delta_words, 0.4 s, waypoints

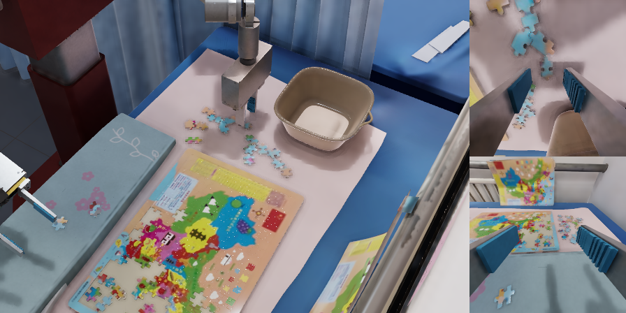R -362 900 561, 79 36 -49, -53 0 -85, 74. L 27 1008 958, -1 100 -1, 53 1 85, 41. Camera 1051, 0 77 63, 100 0 0

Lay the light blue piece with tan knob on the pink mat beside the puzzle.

L left 4 down 31 near 1 ccw 2 close 7
